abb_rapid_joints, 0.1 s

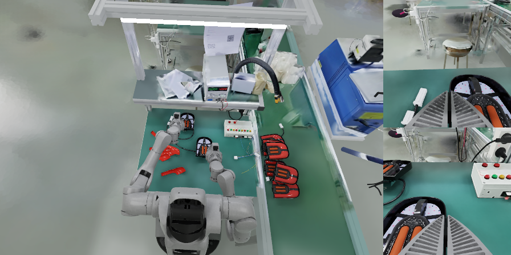R joints -89 -7 -13 -146 36 -72 -44, 482 -139 65, 77 1 -64, 1 -100 0, 2. L joints 50 12 22 -103 -51 59 46, 691 104 65, 77 -3 -64, -4 -100 0, 2. Camera -165 -12 1384, 51 2 -86, 5 -100 1
T_ROB_R: MoveAbsJ [-89.0,-7.1,-12.7,-146.4,35.9,-71.9,-43.6], vmax, fine, tool0;
T_ROB_R: g_MoveTo 2.2;
T_ROB_L: MoveAbsJ [49.8,12.3,22.2,-102.6,-51.3,59.5,46.3], vmax, fine, tool0;
T_ROB_L: g_MoveTo 2.1;

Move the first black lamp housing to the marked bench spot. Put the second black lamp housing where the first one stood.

T_ROB_R: MoveAbsJ [-90.0,-8.4,-12.8,-145.6,35.6,-69.9,-42.9], vmax, fine, tool0;
T_ROB_R: g_MoveTo 0.0;
T_ROB_L: MoveAbsJ [50.4,11.9,22.2,-102.1,-49.7,59.1,45.2], vmax, fine, tool0;
T_ROB_L: g_MoveTo 0.0;
